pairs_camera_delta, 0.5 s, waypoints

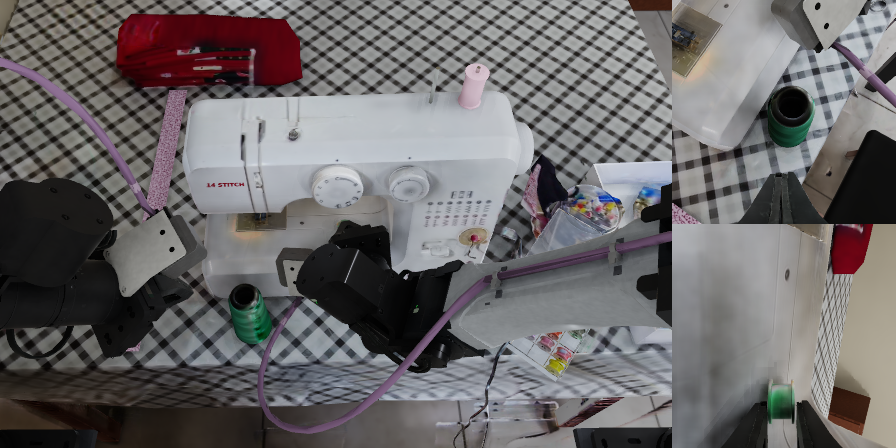R 16 12 706, -19 -50 84, -11 -84 -53, 13. L -163 71 569, 53 11 84, 54 73 -43, 0. Camera 712, 1 -51 -86

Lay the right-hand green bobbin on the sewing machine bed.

R: position x=+7 y=+12 z=-17 rotation rx=+0.2 ry=+0.1 rz=+0.4 grip=+13 | L: position x=+0 y=+0 z=+0 rotation rx=+0.0 ry=+0.1 rz=+0.1
